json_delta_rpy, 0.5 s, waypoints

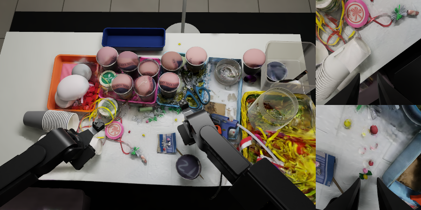R 537 -104 30, 2 -1 -100, 42 -91 1, 27. L 452 230 128, 7 -7 -100, -68 -73 0, 28. Camera 308 -28 932, 35 5 -93, 4 -100 -4

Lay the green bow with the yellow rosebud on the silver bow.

{"right": {"position": {"x": -4.4, "y": 3.1, "z": -13.2}, "rotation": {"roll": 0.0, "pitch": 0.9, "yaw": -0.2}, "grip": 0.28}}
